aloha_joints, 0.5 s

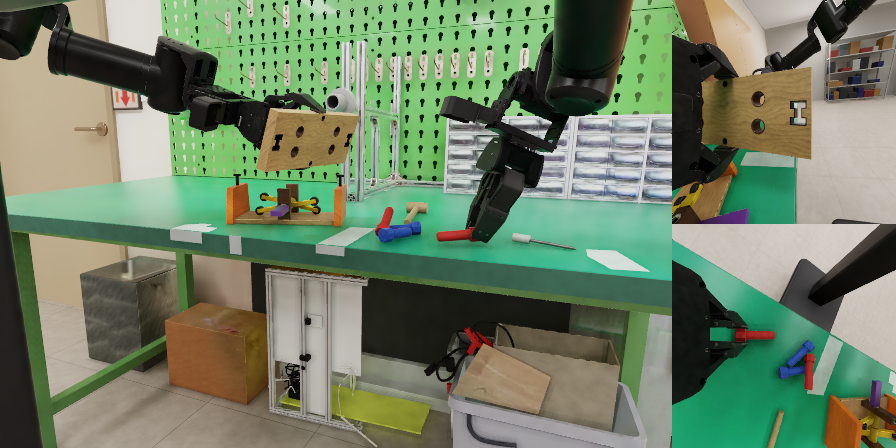R joints -53 -46 78 -44 -2 -35 71, 450 -347 24, -17 33 -93, 89 45 -1, 21. L joints -51 35 -78 -82 -46 -35 2, 435 -70 161, 9 -94 -33, 6 34 -94, 96. Camera -280 -426 172, 90 40 -19, 41 -91 0
[-0.895, 0.619, -1.359, -1.435, -0.798, -0.613, 0.029, 0.89, -0.933, -0.799, 1.360, -0.772, -0.028, -0.613, 1.245, 0.20]

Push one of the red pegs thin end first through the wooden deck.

[-0.895, 0.619, -1.359, -1.435, -0.798, -0.613, 0.029, 0.50, -0.916, -0.938, 1.308, -1.149, -0.203, -0.269, 1.237, 0.00]
